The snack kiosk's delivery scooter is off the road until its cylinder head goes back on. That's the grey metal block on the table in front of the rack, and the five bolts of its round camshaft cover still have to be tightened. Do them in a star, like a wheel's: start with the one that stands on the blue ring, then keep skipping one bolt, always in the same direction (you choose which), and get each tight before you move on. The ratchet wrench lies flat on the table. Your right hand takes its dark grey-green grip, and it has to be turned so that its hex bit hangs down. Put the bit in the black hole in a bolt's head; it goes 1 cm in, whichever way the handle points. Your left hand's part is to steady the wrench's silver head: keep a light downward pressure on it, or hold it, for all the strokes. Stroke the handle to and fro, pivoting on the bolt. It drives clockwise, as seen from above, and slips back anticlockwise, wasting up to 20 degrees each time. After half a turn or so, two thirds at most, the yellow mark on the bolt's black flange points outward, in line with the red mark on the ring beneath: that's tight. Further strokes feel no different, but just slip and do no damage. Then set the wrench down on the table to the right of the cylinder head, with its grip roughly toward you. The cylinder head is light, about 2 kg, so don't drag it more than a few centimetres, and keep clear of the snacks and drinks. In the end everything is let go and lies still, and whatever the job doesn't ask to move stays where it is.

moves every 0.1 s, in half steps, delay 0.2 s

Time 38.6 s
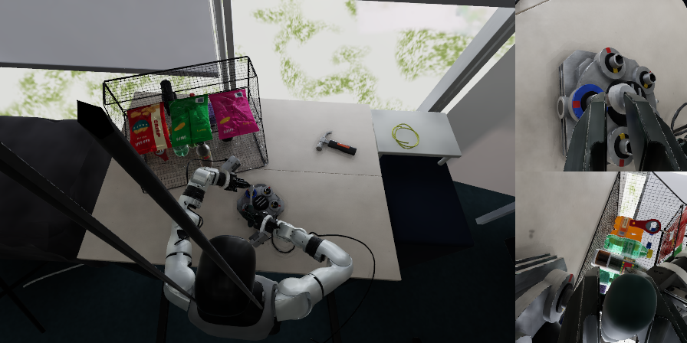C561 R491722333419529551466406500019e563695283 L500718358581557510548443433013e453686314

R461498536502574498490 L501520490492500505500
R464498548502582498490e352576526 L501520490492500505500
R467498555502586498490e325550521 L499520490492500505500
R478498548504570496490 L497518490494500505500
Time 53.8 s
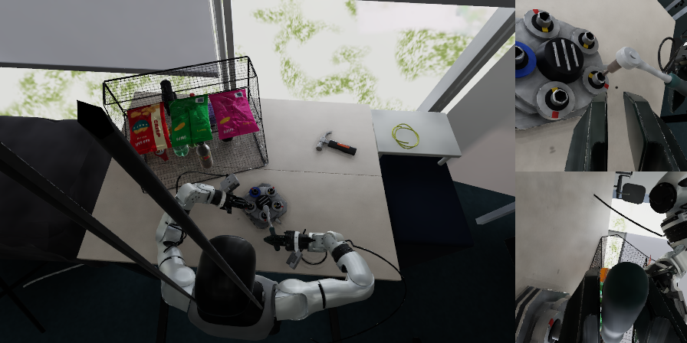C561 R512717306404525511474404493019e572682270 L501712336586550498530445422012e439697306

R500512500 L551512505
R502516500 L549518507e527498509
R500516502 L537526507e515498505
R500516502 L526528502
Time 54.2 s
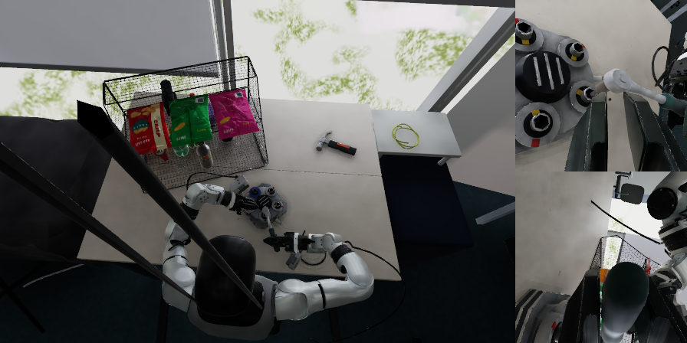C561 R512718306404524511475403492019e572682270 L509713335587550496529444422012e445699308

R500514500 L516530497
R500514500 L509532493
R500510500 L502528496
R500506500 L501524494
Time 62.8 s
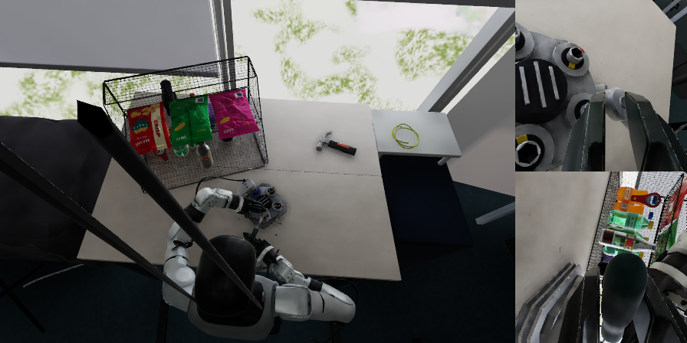C561 R496722313429525566471404506019e566704257 L515718334588548497527445421014e447701307

R558490472493432511490 L494512499
R554492481493438511490 L494512499
R555496487495444507490 L494512499
R524498494494480505490 L494512497
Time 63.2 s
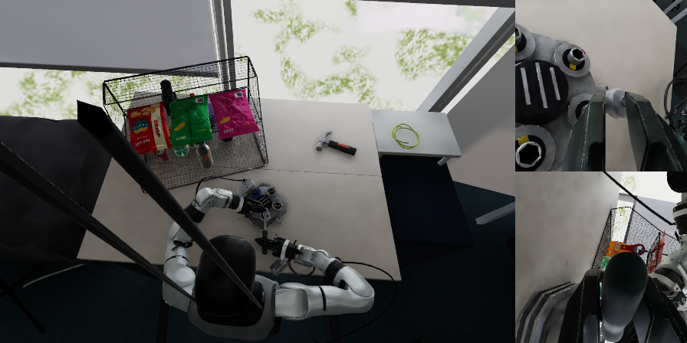C561 R506722307408526531471404495019e573687263 L515718335588548498528445421014e447701307

R492498499496512504490 L494512497
R464496505498542504490 L494512497
R451498511498552502490 L494512497
R443494517498558504490e495538452 L492512499
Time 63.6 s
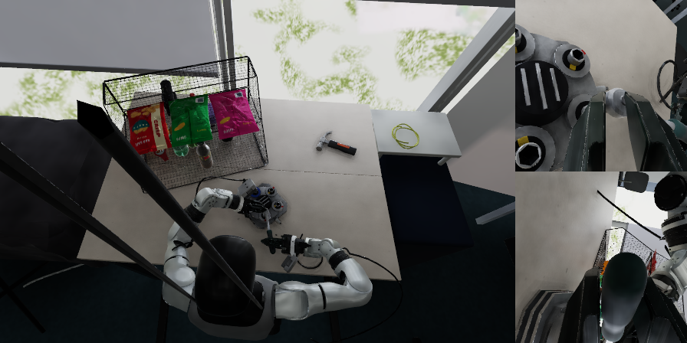C561 R509722306405524521474404493019e572688266 L515718335588547498528445421014e447701307

R444494523500560504490e484568455 L492512499
R447494531500564502490 L494512499
R449492537502564500490 L494512499
R463494532500556498490 L494512499
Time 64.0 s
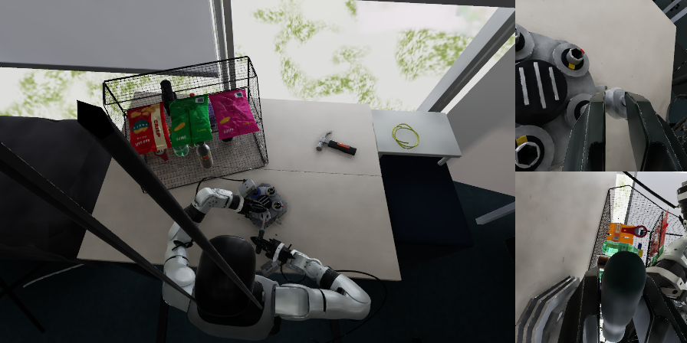C561 R500722310418523552475403503019e570695258 L515718334588548497527445421014e447701307

R476496526500546498490 L494512499
R487496511500524498490 L494512499
R494496501500510500490 L494512499
R499498494 L494512499
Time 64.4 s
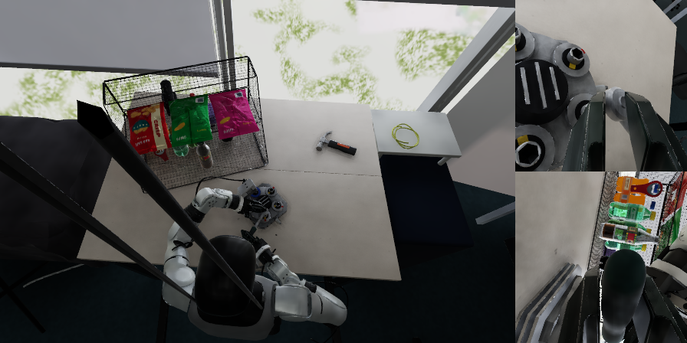C561 R493722316438524574477404512019e560712254 L515718335588548497528445421014e447701307

R498496496 L494512499
R498496496 L494512499
R498496496 L494512499
R498496496 L494512499
R498496496 L494512499
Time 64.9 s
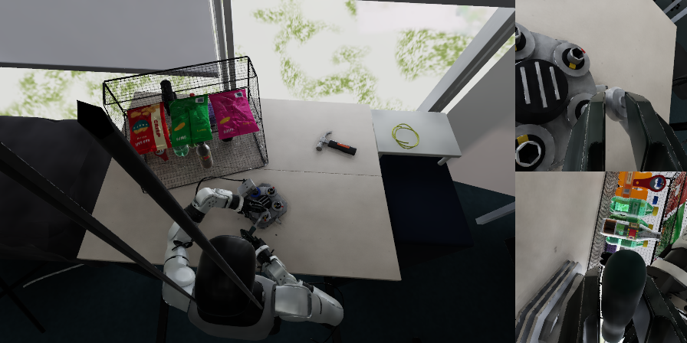C561 R493722316440525576476404512018e559713254 L515718334588548497527445421014e447701307

R498496496 L494512499
R498498496 L494512499
R498498496 L494512499
R496498496 L494512499
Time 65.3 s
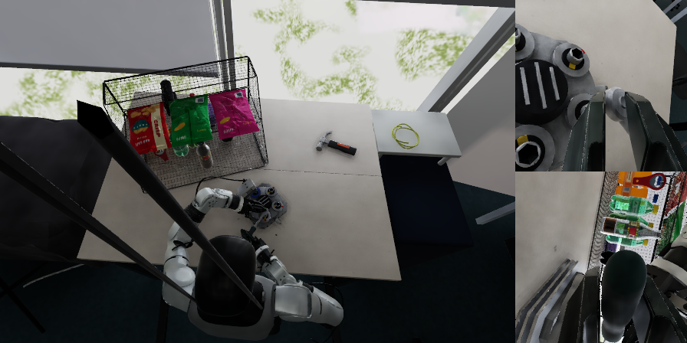C561 R493721316440525576476404513018e559713254 L515718334588548497527445421014e447701307

R496498496 L494512499
R509498487502484500490 L494512499
R520498476500468500490 L494512499
R533496469500448502490 L492512499
R541496466498440504490 L494512499
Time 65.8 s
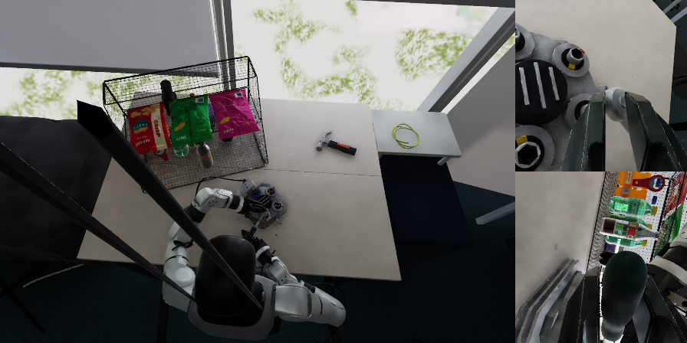C561 R495722315437524574475404510019e561710254 L515718334588547497527445421014e447701307

R540492472497442506490 L494512499
R539492482495452507490 L494512501
R510494495497486506490 L494512499
R489494507499514506490 L494512499
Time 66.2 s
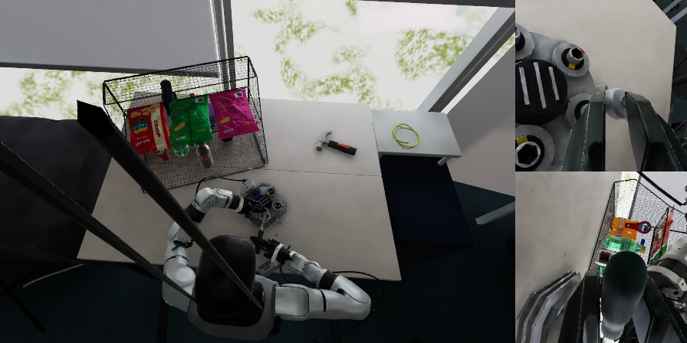C561 R502722309417525549471404501019e572693258 L515718334588548497527445421014e447701307

R464496525498548504490 L494512499
R453498537500562500490 L492512499
R460498540500562498490 L492512499
R475500534501550494490e421600475 L492512499
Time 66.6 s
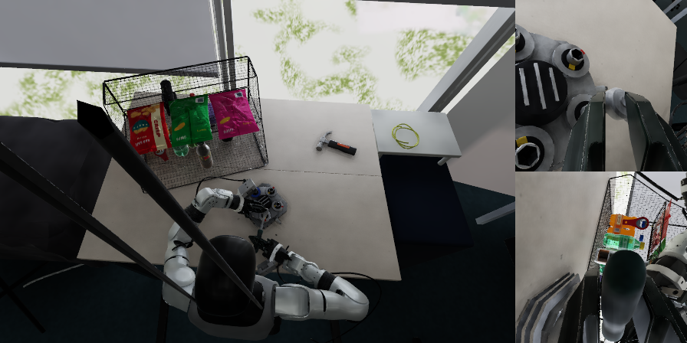C561 R499721311422522558476403506019e569697257 L515718334588548497527445421014e447701307

R488498517501526492490e450554483 L492512499
R499498506501510494490 L492512499
R500496500501498494490 L492496503
R498492500 L493480507
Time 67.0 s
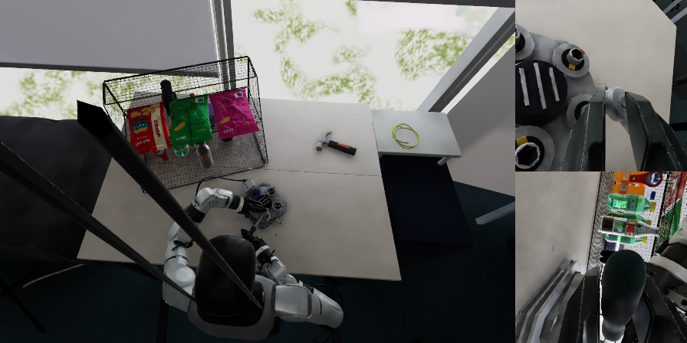C561 R494721316441524577479403513019e558713253 L515718334588548497527445421014e447701307

R498484500 L493466509
R498476500 L493450511
R496468500 L499444510503498494500
R494464501506498501490 L507438509505500487500
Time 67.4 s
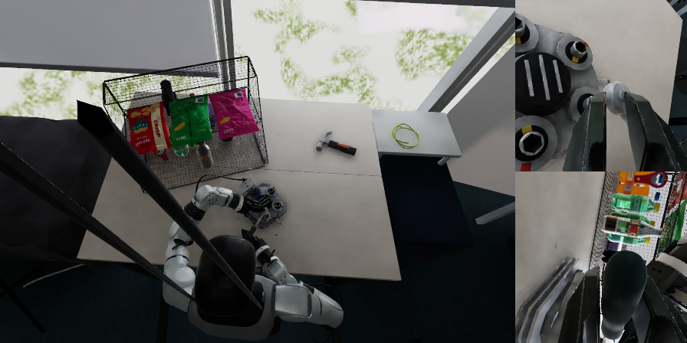C561 R494721316441526577476404515019e558713253 L513718335584554496532445423013e447699308

R498466504506494501490 L509440513507498485500
R505468510506492501490 L507442515505496487500
R522476520504482502490 L503450532503490490500e493466513
R531480529504472504490e555432531 L500456546501484492500e493460513
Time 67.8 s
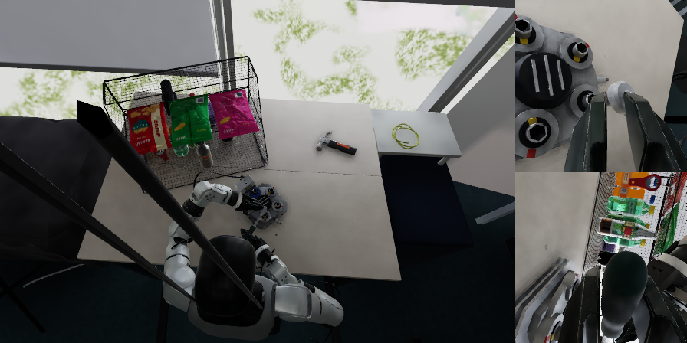C561 R494717315439526575475404514019e560712255 L511714335583556497534445424013e448696310

R548486544502458504490e558406543 L498464562499478494500
R557482553501450508490 L499466570497472494500
R568480562501448508490 L493466575497470494500
R570478564499450510490 L495468573498470496500
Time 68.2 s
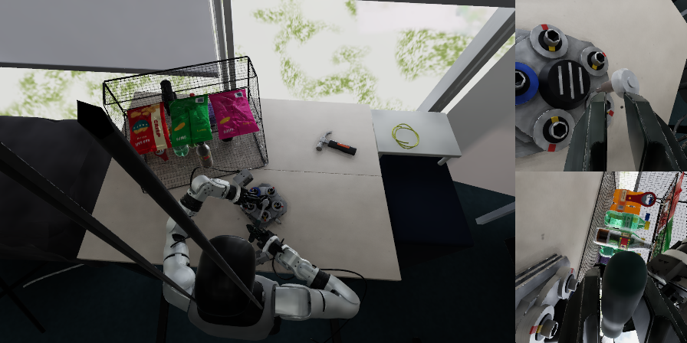C561 R500716320426527562471405507018e568701261 L509712342581559504543445429013e448691312

R563488554499460508490 L496472563501474494500
R556498545497470506490 L501476550503478494500
R541506528498484502490 L503480534505484491500
R530502523500494500490 L506476524507488491500
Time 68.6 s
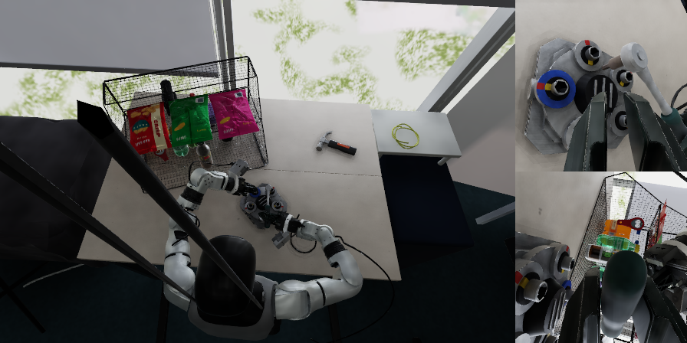C561 R509715328410525537473404499018e569693274 L506713352577563513557443440013e450687313

R518492516 L512468517509494489500
R510480517506502503490 L517462510509498487500
R508474519509504505490 L519460508509500485500
R506472520509504505490 L519460508509500485500
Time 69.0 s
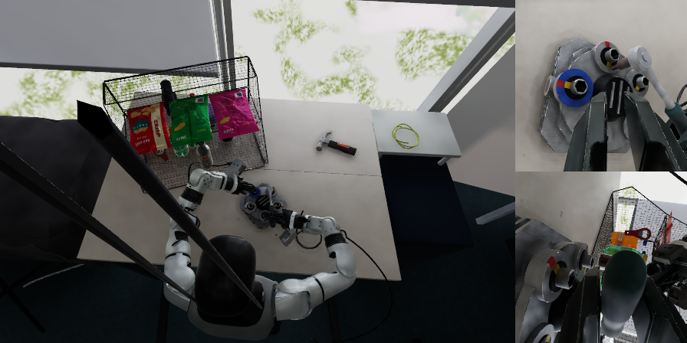C561 R512720329408527529472404501018e567694279 L504716354574565518562444445013e450688313

R506472520509506505490 L517462508509502485500
R506472520509504505490 L517462508509502487500
R506474518507504505490 L513470509507500489500
R503482512 L507480507505500493500
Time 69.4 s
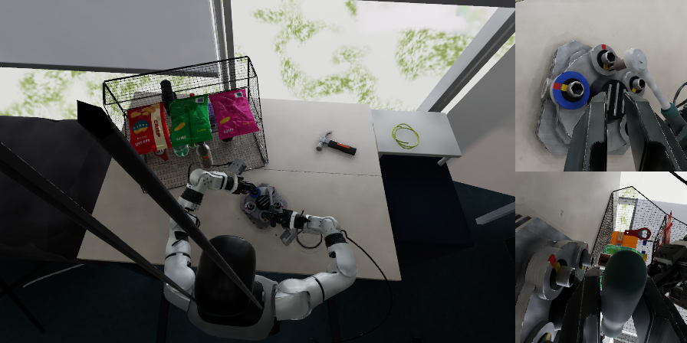C561 R513720329408527529472404500018e567694279 L505715354575564518561444445013e450688313

R501492506 L504488504
R500496502 L502494502
hold
hold
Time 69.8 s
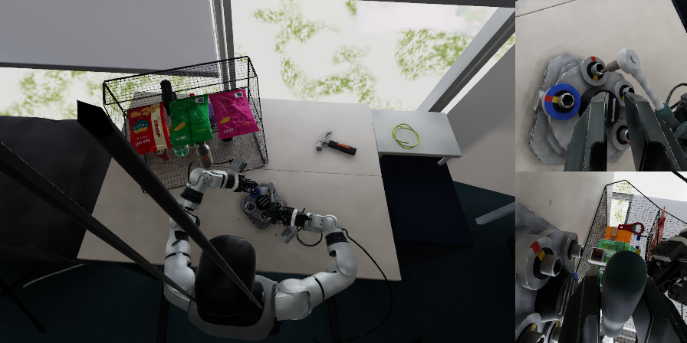C561 R513716331408524531474403498018e567693279 L507711355578559520558442443013e450687313

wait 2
R504498504 L505506506
R509500505 L511508511498498502500
R507504505 L530512515
R504514500 L546514516
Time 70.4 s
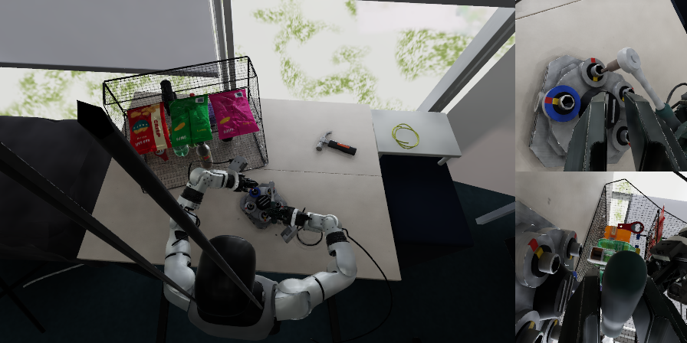C561 R514716332408524531474403498018e566693280 L507711356578559520558443442013e452686313

R500518498 L550522517
R500520498 L542528522
R500522498 L529536513
R502524498 L515538511
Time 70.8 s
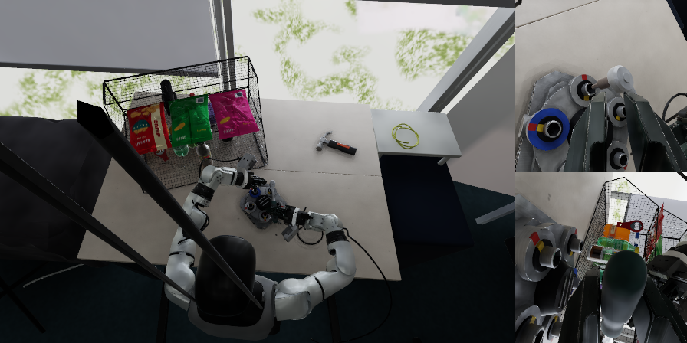C561 R514716333408523531475403497018e566693280 L514711358579559519558442442013e458683314

R502524496 L506538503
R502524496 L508538495
R502516496 L506530495
R500512496 L503532490
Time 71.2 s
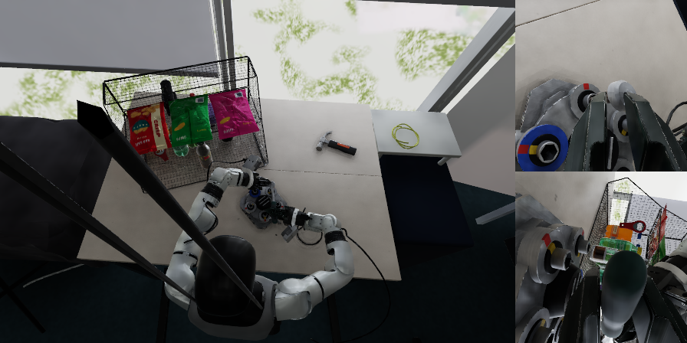C561 R514719333408523531475403497018e565695281 L519717360578559520558442443013e465682314

R490510499498508498490 L499528490
R482506504500518500490 L501522490
R467500511500536502490 L499518490
R457500516500548500490 L499518490
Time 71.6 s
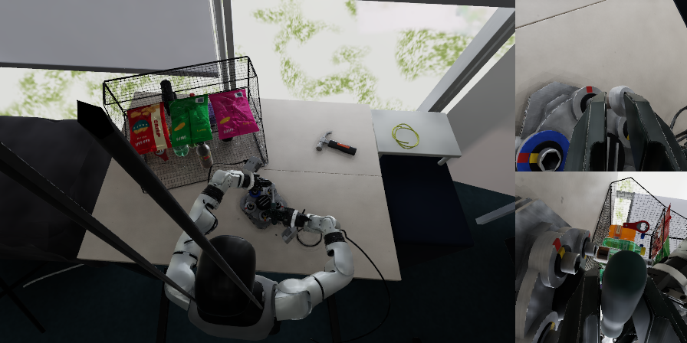C561 R514721332408524532474404498018e565695280 L520718360579558522558443442013e465684314

R450498525500558500490 L499518490494500505500
R450498529500560498490 L499518490
R453498537500564500490 L499518490
R460498542502566496490 L499516490
